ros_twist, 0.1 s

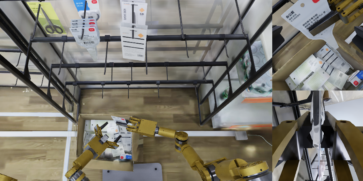R 389 52 519, 30 93 -20, -93 34 17, 7. L 332 77 588, 59 -42 -69, -71 -68 -20, 90. Camera 68 -50 1909, 35 -1 -94, -5 -100 -1

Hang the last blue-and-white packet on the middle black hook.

right_twist: {linear: {x: -0.006, y: 0.002, z: 0.000}, angular: {x: 0.57, y: 1.79, z: -0.39}}
right_gripper: {position: 0.000}
left_twist: {linear: {x: 0.005, y: -0.017, z: 0.013}, angular: {x: -1.21, y: 0.77, z: 1.34}}
left_gripper: {position: 0.091}
